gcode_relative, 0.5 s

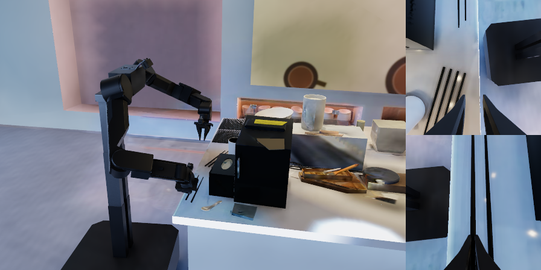R 342 -230 24, 7 57 -82, 99 -10 1, 4. L 360 151 161, -5 -43 -90, -99 11 1, 22. Camera 579 -1764 887, -10 93 -34, 99 11 0

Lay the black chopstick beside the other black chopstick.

T1 G91 G1 X-1.8 Y-0.6 Z-4.3 A0.0 B0.0 C0.0 S0.2
T2 G91 G1 X0.2 Y3.7 Z1.3 A0.0 B0.0 C0.0 S23.3
